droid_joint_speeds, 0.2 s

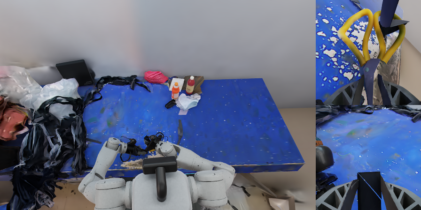R joints -70 -56 27 -110 44 30 -24, 407 72 156, 63 56 -54, 66 -75 0, 32. L joints 73 -56 -53 -65 -27 25 -69, 344 82 52, -6 -87 -49, -73 -30 62, 22. Camera -104 8 1305, 57 -3 -82, -7 -100 -2

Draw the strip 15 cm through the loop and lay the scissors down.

[0.30, 0.30, 0.15, 0.28, 0.46, -0.20, 1.28, 1.00, 0.00, 0.00, 0.00, 0.00, 0.00, 0.00, 0.00, 1.00]
